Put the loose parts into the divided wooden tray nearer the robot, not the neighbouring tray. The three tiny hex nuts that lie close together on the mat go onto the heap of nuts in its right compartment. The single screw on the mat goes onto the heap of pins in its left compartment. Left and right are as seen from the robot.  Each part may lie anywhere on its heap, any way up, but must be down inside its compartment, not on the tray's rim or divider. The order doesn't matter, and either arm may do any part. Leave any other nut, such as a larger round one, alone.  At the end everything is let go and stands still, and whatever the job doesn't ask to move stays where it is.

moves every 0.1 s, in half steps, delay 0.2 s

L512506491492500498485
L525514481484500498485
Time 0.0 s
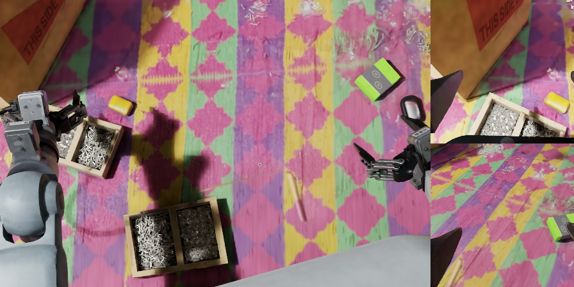C575 R571738321459557571586500551102e633647197 L420743340486559579599504515102e441696189

L545514475474502496474
L554518469468502495482e308430540
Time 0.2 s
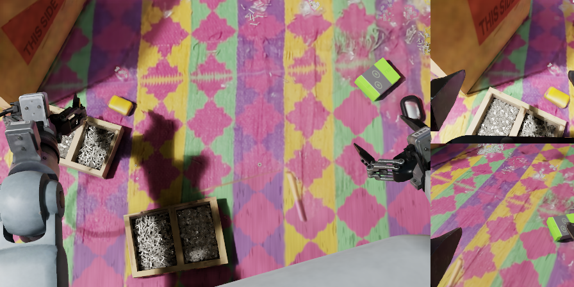C575 R571738321459557571586500551102e633647197 L422745337486564575599504515090e439696190

L557526458461506499474e286402576
L567534450457508498482e334408595
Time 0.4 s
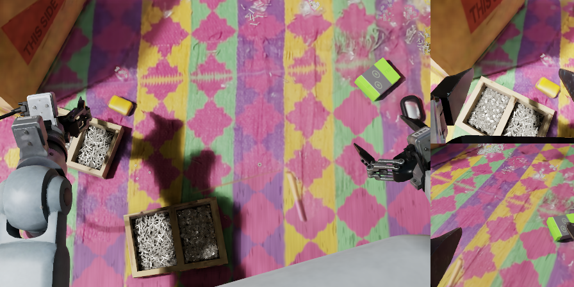C575 R571738321459557571586500551102e633647197 L426746335488570570599501516075e427691193

L561536448455506498474e381420606
L555528457459506499482e424440606
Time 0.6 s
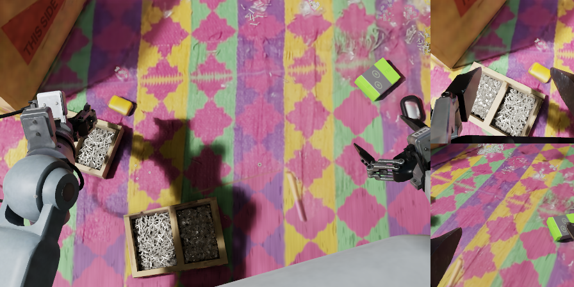C575 R571738321459557571586500551102e633647197 L433750330491580559599501515060e411683201

L550526468466506498474
L546530470466504498482
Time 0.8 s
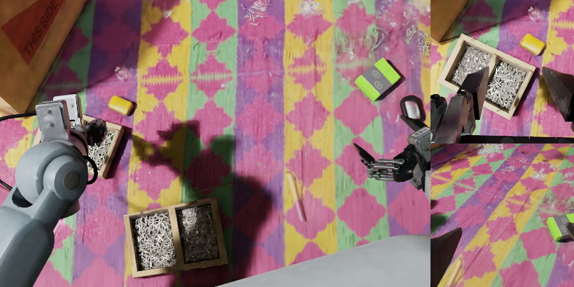C575 R571738321459557571586500551102e633647197 L440754324493590543599501513042e402676213

L544536469466504498474e484464595
L538532476470504497482e492466590
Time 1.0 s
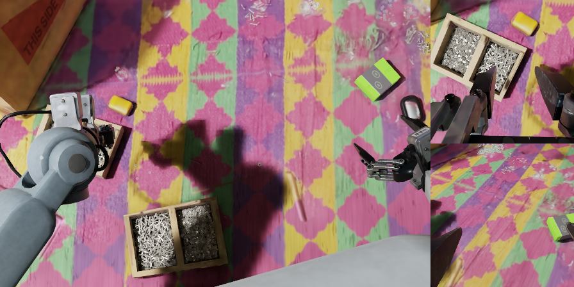C575 R571738321459557571586500551102e633647197 L444757321495594534599501512031e400674220

L517522488482502500488
L512522491484500500500
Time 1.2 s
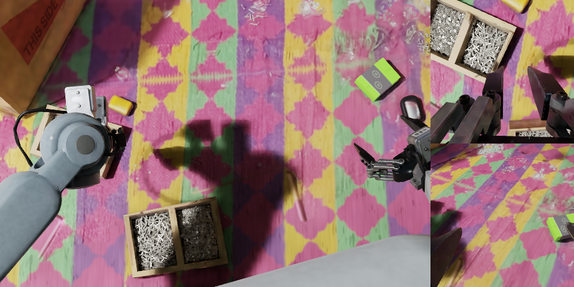C575 R571738321459557571586500551102e633647197 L449760318497597523599500510016e399671227

L518526484480500499500e505482550
L517524488482502500500e502478554
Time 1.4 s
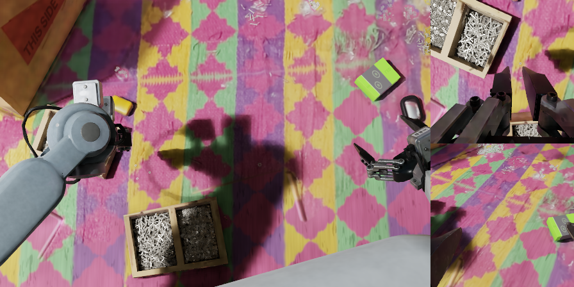C575 R571738321459557571586500551102e633647197 L451762317498598517599500510013e399670233

L506518493487502501500
L503514495492500500500
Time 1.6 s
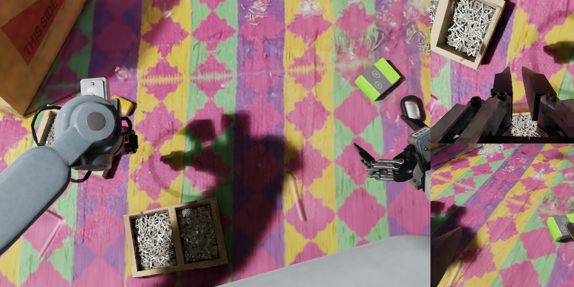C575 R571738321459557571586500551102e633647197 L453764315499599511600500510013e400668237

L503512495492500500500e497478530
L505512495492500500500e494470536
